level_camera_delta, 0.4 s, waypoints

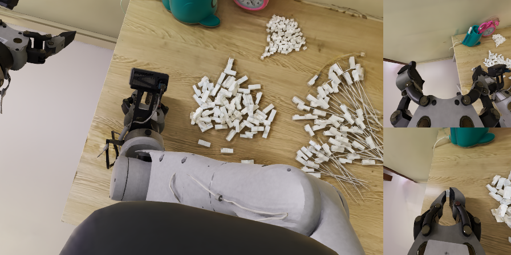R -94 998 261, -3 55 83, 96 24 -12, 7. L -253 768 321, 30 59 75, 92 2 -38, 121. Camera 1041, 0 98 18, 100 0 0

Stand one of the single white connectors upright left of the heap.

R495505535511482485493 L500500499
